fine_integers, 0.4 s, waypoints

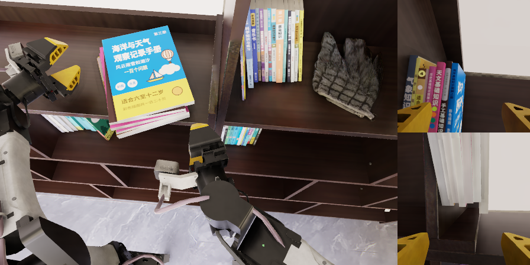R 267 40 433, 92 37 -15, 16 -1 99, 61. L 416 338 474, 84 -53 -10, 10 -2 99, 60. Camera 58 18 904, 43 4 -90, 8 -100 0
26688,3996,43256,11529,15897,14360,6077,41623,33813,47374,14923,8582,7336,5979

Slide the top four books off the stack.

26456,5830,43480,10169,16487,14458,5966,41620,33791,47350,15062,8474,7477,6063
